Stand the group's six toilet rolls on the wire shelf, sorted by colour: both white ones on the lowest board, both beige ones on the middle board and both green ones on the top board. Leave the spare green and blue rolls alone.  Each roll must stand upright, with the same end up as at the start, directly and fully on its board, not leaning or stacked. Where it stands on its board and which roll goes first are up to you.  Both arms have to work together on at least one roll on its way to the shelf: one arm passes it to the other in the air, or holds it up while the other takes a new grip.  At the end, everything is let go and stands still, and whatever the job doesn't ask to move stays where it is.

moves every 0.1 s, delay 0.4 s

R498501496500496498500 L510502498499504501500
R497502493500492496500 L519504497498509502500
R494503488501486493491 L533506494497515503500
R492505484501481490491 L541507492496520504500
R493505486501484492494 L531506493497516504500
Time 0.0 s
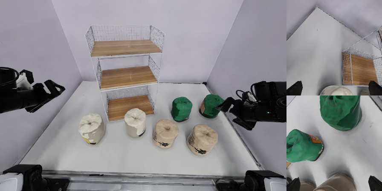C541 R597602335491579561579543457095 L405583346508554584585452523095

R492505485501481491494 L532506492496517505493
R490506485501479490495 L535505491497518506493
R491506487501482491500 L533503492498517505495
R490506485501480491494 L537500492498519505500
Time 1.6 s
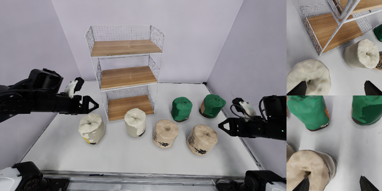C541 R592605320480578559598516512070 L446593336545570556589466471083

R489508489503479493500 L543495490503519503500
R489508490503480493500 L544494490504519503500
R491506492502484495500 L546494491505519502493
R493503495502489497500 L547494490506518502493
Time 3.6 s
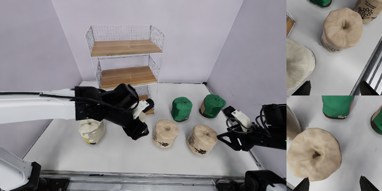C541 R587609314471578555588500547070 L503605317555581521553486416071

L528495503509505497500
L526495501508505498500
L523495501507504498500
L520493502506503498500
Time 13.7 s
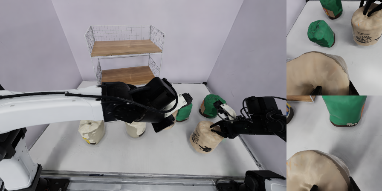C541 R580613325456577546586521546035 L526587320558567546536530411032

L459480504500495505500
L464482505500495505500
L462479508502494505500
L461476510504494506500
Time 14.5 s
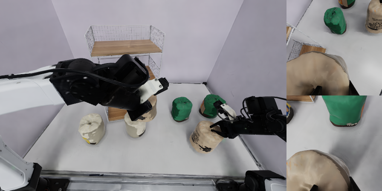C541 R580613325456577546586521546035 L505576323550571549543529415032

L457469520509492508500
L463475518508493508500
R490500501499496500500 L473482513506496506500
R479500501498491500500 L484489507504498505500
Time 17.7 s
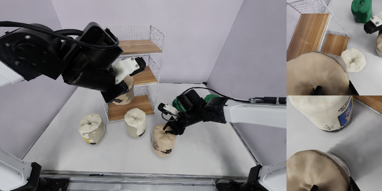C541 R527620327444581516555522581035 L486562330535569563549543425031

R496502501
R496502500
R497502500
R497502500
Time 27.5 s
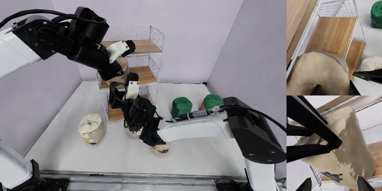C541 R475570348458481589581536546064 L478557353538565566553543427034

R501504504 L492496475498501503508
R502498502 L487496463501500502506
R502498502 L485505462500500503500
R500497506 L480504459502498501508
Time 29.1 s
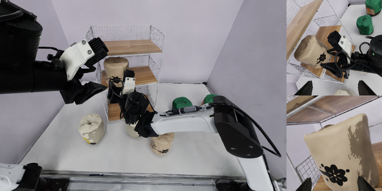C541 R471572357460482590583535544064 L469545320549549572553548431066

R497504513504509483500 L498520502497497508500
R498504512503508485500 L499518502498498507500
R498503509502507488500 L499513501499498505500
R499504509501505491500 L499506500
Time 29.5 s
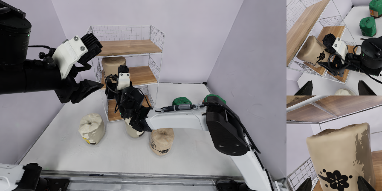C541 R468570363463481591588524541064 L468544320548547574556548433066

R500504508501504493500
R499503508500503495500
R499503509500503496500
R498502509500502496500 L501499499
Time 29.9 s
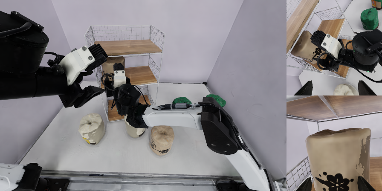C541 R467570366466482592592513537064 L467549321542552574555551433066

R497502509500502496500 L501499499
R497503506500501496500
R497504503500501496500
R498505500500500496500
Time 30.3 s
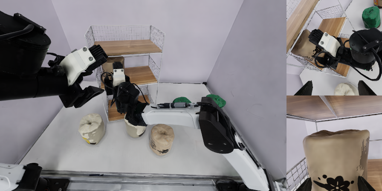C541 R467570369467482593593511535064 L467549321541552575555551434066

R497505499500500496500
R498505499500500497500
R498504499500500497500
R498504499500500497500
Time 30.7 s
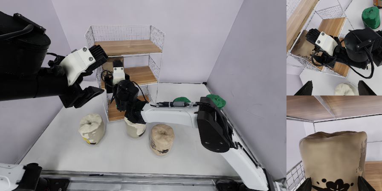C541 R467569371468482593593511534064 L467549321542552575555551434066

R498504499 L501498500
R498504499 L501498500
R498503499 L501498500
R498503499
R498502499
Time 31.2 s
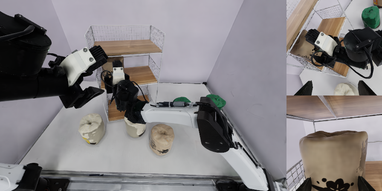C541 R466569371468482593594509534064 L467550321541552575555551434066

R499501499
R499501499
hold
hold
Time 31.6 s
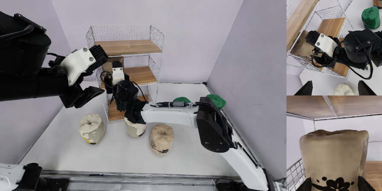C541 R466570371468483593594508534064 L467549321542552575555551434066

R504497485
R509495471
R511494472
R516477461501500503500
R522463457502501506500
R527458461502502508500
R537457467500501503500
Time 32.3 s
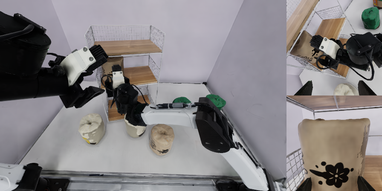C541 R466576369466487593594504535064 L467549321542551575555551434066

R545463474498500496500
R554478484494500490500
R555486491493499488500
R547494496493499489500
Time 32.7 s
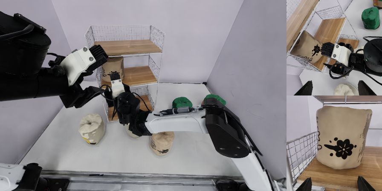C541 R468578358462491592593499538064 L467549321542551575555551434066

R546506501491498489500 L506506499498502500500
R547513503490499489500 L512513497496503500500
R550516503489498488500 L518520495494504500500
R539506501492499493500 L517521495494504501500
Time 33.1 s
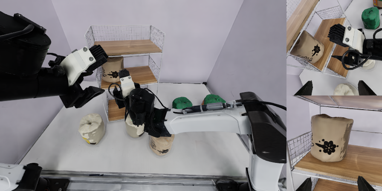C541 R480573352460500592591490540064 L467549321542551575555551434066

R540502500492499496500 L524530494491505502500
R541505500491500496500 L528535492490506501500
R548512500489500494500 L533541490488507500500
R542506501491501496500 L528536491489506500500
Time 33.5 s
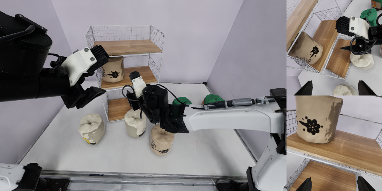C541 R493579353459515590588480543064 L469550320543552574555550433066

R542506500491502498500 L530535490488505499500
R542509499490502498500 L531535490488505498500
R548514499488502497500 L534541488487506498500
R541509500490503498500 L529537490488505499500
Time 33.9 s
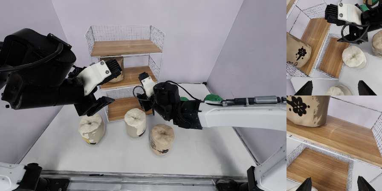C541 R502583354459526588585477547064 L474557319545557569551547428066

R541508499490503499500 L529536489488505498500
R541510498489504500500 L531535489487505497500
R548516498487505499500 L533540487486505497500
R541511499490505500500 L528535489488504499500
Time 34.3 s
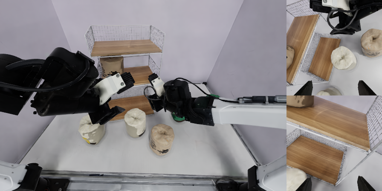C541 R513587355462537584584476549064 L482566317548563562547541422066

R540511497489505500500 L528536488488504498500
R540513496488506501500 L529536487487504498500
R546516497486507500500 L532541486486505497500
R539512497489507501500 L526536488488504498500
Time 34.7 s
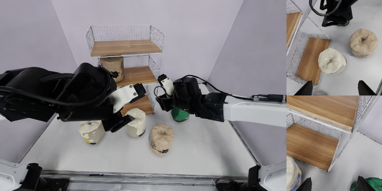C541 R526592356466550580585479549064 L491577315551568553543532416066

R537512497489507502500 L526538488487504498500
R535514496488507502500 L527536487487504497500
R539516497487508502500 L531537487486504497500
R533512497490508502500 L525536488488503498500
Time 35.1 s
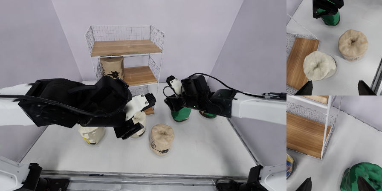C541 R537597356471560574587483547064 L498586312553572545541525412066

R525510496491506503500 L522533489488503498500
R518507496492505503500 L518528491490502497500
R517506499493506503500 L517524492490502497500
R515504500495506503500 L515524493491502498500
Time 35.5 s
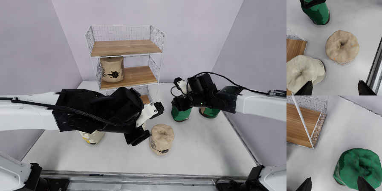C541 R547602357476570567589489544064 L506595310555575536538516409066

R511502502496505503500 L512523493491501499500
R509501503497505503500 L509521494492501499500
R508501504498505502500 L507519495493501500500
R508499505498505502500 L506519496493501500500
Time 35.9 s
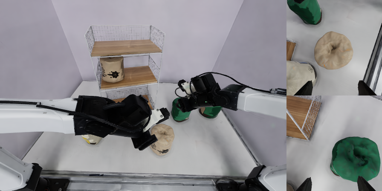C541 R553606356477576561591494541064 L511601309558576531537510408066

R507497506499504502500 L505519496493501500500
R508496506499504503500 L505518496493500500500
R506494506501504502500 L503516496494500501500
R504493505502504502500 L501515497495500501500
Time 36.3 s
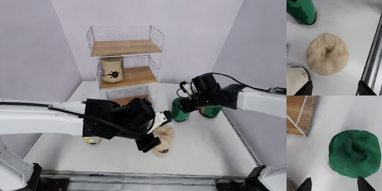C541 R555609356478579557592496540064 L515604308559576528536506407066

R502492505502503502500 L499513498495500501500
R502492505502503502500 L499511498496500501500
R502492505503503502500 L498511497496500501500
R503492506503503502500 L498512497496500502500
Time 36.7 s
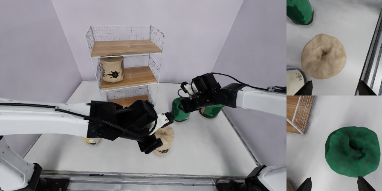C541 R557610356479581555592498539064 L516606307560576526536503407066

R503492506503503501500 L498511498496500502500
R502492505503503501500 L499508498497500501500
R500493504503502501500 L499505499
R500495503 L499501500
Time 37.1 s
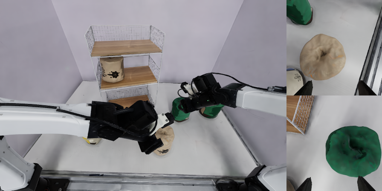C541 R557610356478581554592499538064 L517607307560576525535503407066

R501496502 L500498502
R500496502 L500498502
R500496502 L500498502
R500496501 L500498502
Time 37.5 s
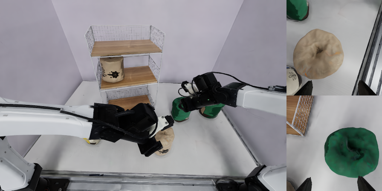C541 R557609357479581555593500537064 L516609306559578522535500406066

R499497500 L500498501
R499498500 L500498501
L500498501
L500498501
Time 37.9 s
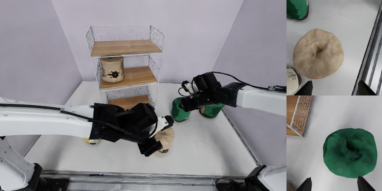C541 R557609357479580556593499536064 L516610306559578522535500406066

hold
hold
hold
hold
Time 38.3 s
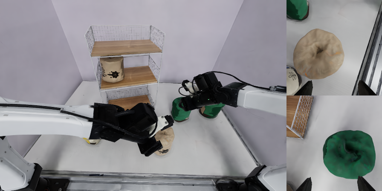C541 R557608357479579557593499535064 L516609306559578522535500406066

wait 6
R496505506501500495500 L511501503505500502500
R492508513503500491500 L522503506509501504500
R488512521505500486505 L534506509514501506500
R483514527506499483505 L539511511517501508500
R486516525506499485500 L530518507515501509500
R492517520505500488500 L520520506513501508500
R497519514504500493500 L509523505509500507500
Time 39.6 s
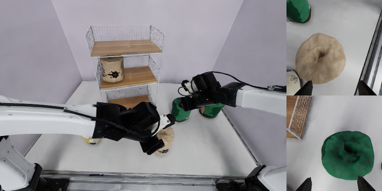C541 R557609359482579558594495535064 L520609308559577525536503407066

R498522511503500495500 L505523505506500504500
R498524509502499497500 L508521503505500502500
R499529507500499496500 L509522503504501501500
R500530506499499496500 L507525503503501502500
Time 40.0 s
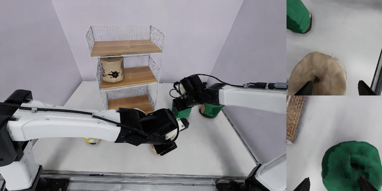C541 R553614365491579561592483535068 L529614311555577533535515407066

R500528507499499496500 L506528503502501503500
R502522505499499497500 L503523502502500503500
R502518502499500497500 L501517500502500503500
R503516499498500497495 L500513498502501503495
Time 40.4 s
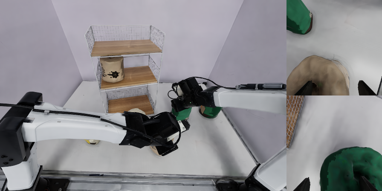C541 R552618368492577563592481534068 L532618312555576536535518408066

R504516498497500496495 L499513499501501503495
R504516497497500496493 L499513499501501503493
R504517497496499496493 L499514499501501503493
R504516496496499496493 L499514497501501503493
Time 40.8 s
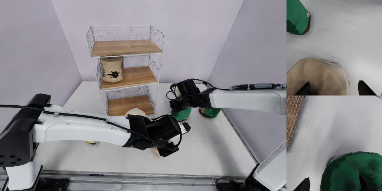C541 R551620369491576565592481535068 L533621313555575536535518408065

R503514495496499497493 L497513498500501503493
R503512494496499498493 L497512497499501504493
R502511494496499499493 L496512496498501504493
R501510494496499500493 L497511496498501503493
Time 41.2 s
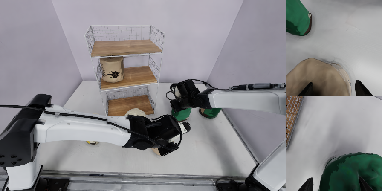C541 R551621370493575565592479534058 L534621313555574538535520409056

R500510493495499500493 L497510495497501503493
R500510492495499500493 L497509495497501503493
R499510492495499500493 L497509495497501503493
R499510492495499500493 L497509495497501503493
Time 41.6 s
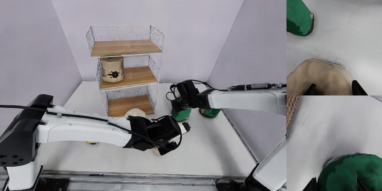C541 R552621371494575566591477534049 L533622314555574540536522409048

R499510492495499500493 L497508495497501503493
R500511492495499500493 L497508495497501503493
R500511492495499500493 L497508495497501502495
R500510492495499500493 L497508495497501502495
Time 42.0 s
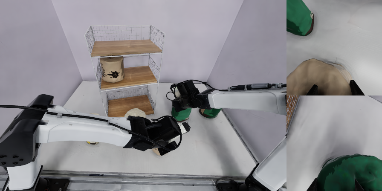C541 R552621371495574567591477533041 L533622314554574540536522409042

R500511492495499500495 L497508495497501503506
R500511492495499500495 L497508495498501503500
R500501492495499500506 L497498495498501502500
R500491492495499500500 L497489496498501503500
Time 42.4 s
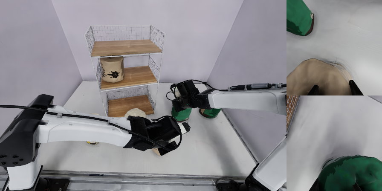C541 R552621371495574567591477533037 L533622314554574539536522409040

R499481492495499500500 L497479495497501503500
R500471492495499500500 L497469495498501502500
R500472494497500500500 L497470496
R501473497 L500470499
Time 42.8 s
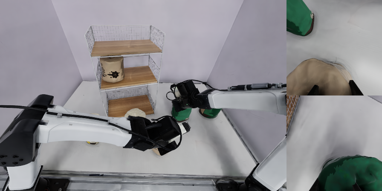C541 R552621371495574567591477533037 L533622314554574539536522409040

R500473502503502502500 L502471500501499497500
R501472504505502502506 L503471501501499496500
R501472505505502502500 L504470502502499495500
R500472505506502502500 L505470502502499494500
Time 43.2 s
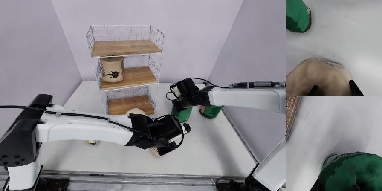C541 R552621368494580560590479538035 L532622313551578536533521408040

R499472506506502503500 L506471502502499494500
R498473509508502503500 L507472502502499493500
R496475511508501504500 L506476502502499494500
R497482511507501503500 L503482501502499495500
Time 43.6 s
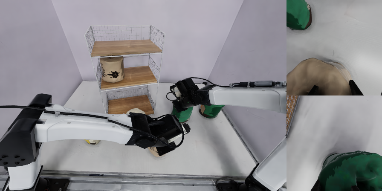C541 R552621367495582557590479538034 L531622312549580535532521408040

R498491508505501501500 L502485501502499496500
R499497507504501501500 L501488502501499497500
R498498506503501500500 L501493503
R499499504 L501498503
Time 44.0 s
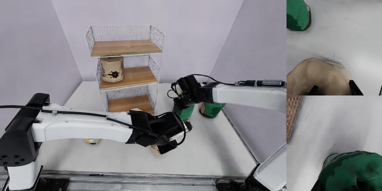C541 R552616367494580559591479537034 L532618312551579535532521408040

R499501502 L500501503
R499502501 L500502502
R499503500 L500502502
R499504499 L501502502
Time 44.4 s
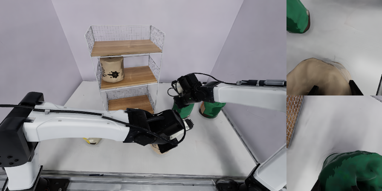C541 R552614369494578562591479535033 L533614312553577536533520408040

R499504499 L501502501
R500504499 L501502501
R499504499 L501502501
R500504499 L501502501
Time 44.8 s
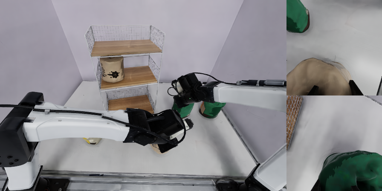C541 R552614369494577563591479535033 L533614312553577536533520408040

R499503499
R500504499
R500503499 L501502500
R500503499
R500502499 L500502500
L500503500
L500503500
L500503500
L497490503502500501500
L495477507504500501500
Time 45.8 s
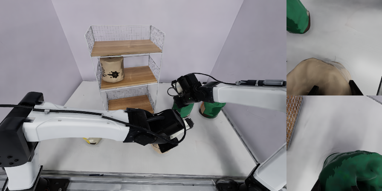C541 R552614369494578563591478535033 L533614312553576536534520408040

L491464511505499500500
L487456513506499501500
L482453514507498502500
L477448516508498503500
L474445517508497502500
L471446517509497503500
L474461513507498503500
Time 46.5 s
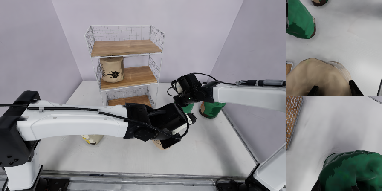C541 R552614369494578563591478535033 L534606314554574539535522409040

L472464513507497505500
L469465514507496505500
L467460517507495506500
L471467514506496504500
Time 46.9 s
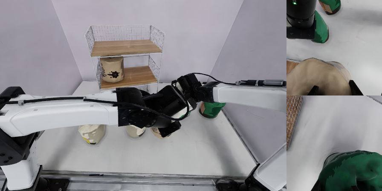C541 R552614369494578563591478535033 L531592319554570546539527412040

L468464515507495504500
L466464514507494504500
L464459516507493504500
L469466514506495503500
